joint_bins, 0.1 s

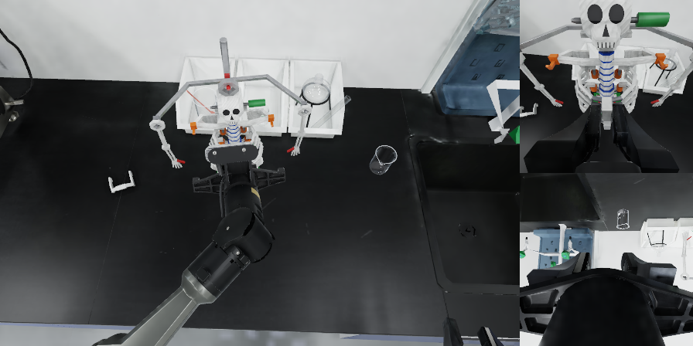R joints -12 35 -41 1 43 -2, 209 -331 268, 85 -15 -50, 15 99 -4, 33. L joints -42 121 -121 49 60 -63, 497 43 270, 85 15 -50, 16 -99 -1, 11. Camera 170 -13 839, 47 2 -88, 4 -100 0

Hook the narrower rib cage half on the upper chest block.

128 128 128 128 128 128 88 129 130 125 127 128 129 0
